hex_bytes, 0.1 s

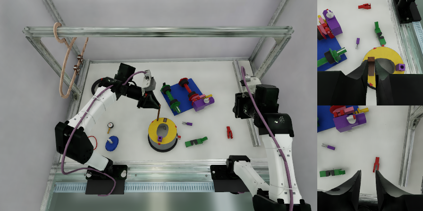R 314 698 390, -8 67 74, 99 -1 11, 26. L -30 704 415, 92 35 -15, -12 -10 -99, 10. Camera 969, -3 86 51, 100 4 0

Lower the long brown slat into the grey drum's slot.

800800800800800800B507C68088337DE81481CFFF
